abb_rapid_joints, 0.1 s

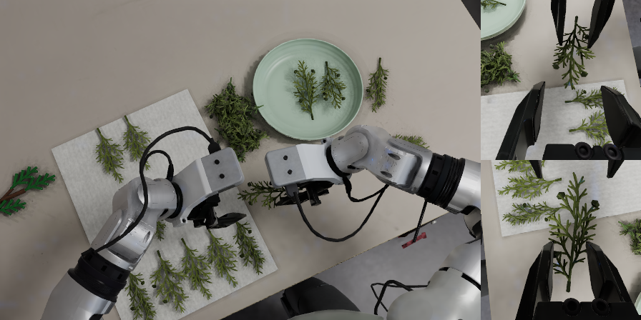R joints -51 -69 52 -17 48 34 48, 256 -75 93, 7 67 -74, 99 -11 0, 29. L joints -65 50 -56 -6 -44 39 -55, 267 -8 116, -9 -71 -70, -99 10 2, 52. Camera 89 54 926, 27 -11 -96, -36 -93 0
T_ROB_R: MoveAbsJ [-50.7,-68.8,52.5,-16.9,48.2,33.5,48.2], vmax, fine, tool0;
T_ROB_R: g_MoveTo 29.0;
T_ROB_L: MoveAbsJ [-64.7,50.4,-55.7,-5.9,-43.7,39.2,-55.5], vmax, fine, tool0;
T_ROB_L: g_MoveTo 52.0;

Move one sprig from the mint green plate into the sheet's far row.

T_ROB_R: MoveAbsJ [-50.5,-69.0,52.4,-16.4,48.2,33.4,48.4], vmax, fine, tool0;
T_ROB_R: g_MoveTo 0.0;
T_ROB_L: MoveAbsJ [-64.8,50.5,-55.4,-6.7,-43.8,39.1,-55.1], vmax, fine, tool0;
T_ROB_L: g_MoveTo 53.3;
